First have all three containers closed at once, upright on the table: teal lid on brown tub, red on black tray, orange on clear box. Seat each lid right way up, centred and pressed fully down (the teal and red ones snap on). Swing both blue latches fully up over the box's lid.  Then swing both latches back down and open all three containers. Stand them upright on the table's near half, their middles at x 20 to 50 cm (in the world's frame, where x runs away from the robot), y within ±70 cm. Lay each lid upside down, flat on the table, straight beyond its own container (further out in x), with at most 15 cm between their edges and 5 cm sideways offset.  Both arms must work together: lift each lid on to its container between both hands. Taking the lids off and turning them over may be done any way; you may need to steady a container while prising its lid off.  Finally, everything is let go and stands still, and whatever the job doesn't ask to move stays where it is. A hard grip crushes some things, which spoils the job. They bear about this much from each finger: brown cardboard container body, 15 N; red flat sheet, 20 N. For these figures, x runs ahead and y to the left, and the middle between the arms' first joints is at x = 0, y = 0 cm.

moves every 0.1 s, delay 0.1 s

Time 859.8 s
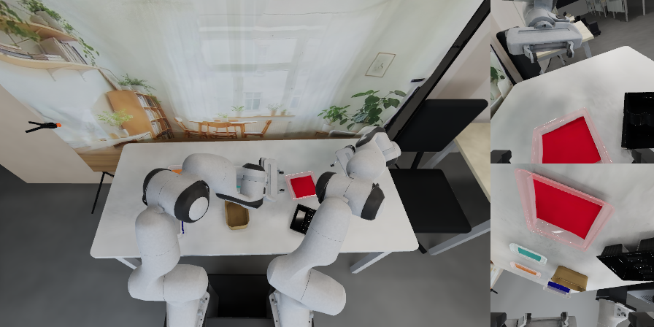C556 R606769415414548483535531412079e582691347 L543767404587548515498533406076e447664334

R499496500504501498500 L495500500
R498496501504501498500 L496499499
R498496501504501498500 L497499499
R498496501504501498500 L497499499
R498496501504501498500 L497499499
R498496501504501498500 L496499499
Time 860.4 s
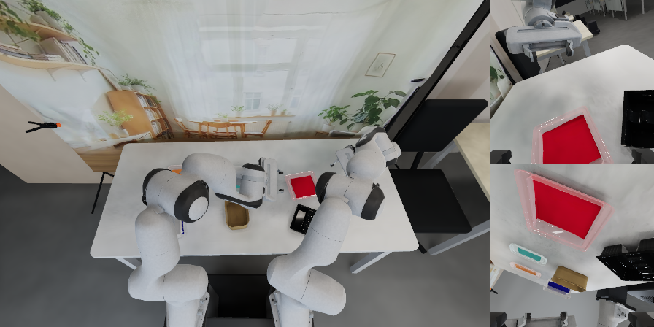C556 R606769415414549483535531412079e582690347 L542767404586548514497533406076e447664334

R498495500504500499500 L496499499
R498496500503500499500 L497499499
R499498499 L497499499
L498499499
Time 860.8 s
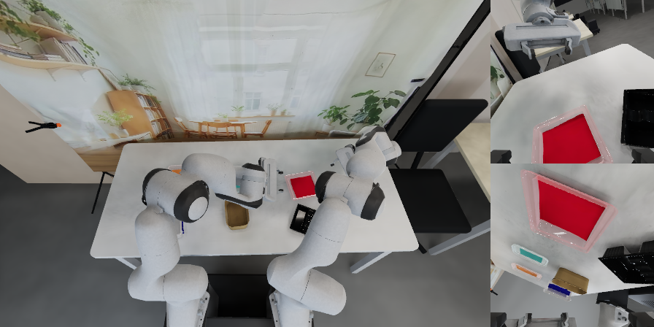C556 R606768415415550485535533412079e581689346 L542767404586549515497533406076e447664334

L498499499
L498499499
L497499500
L497499500
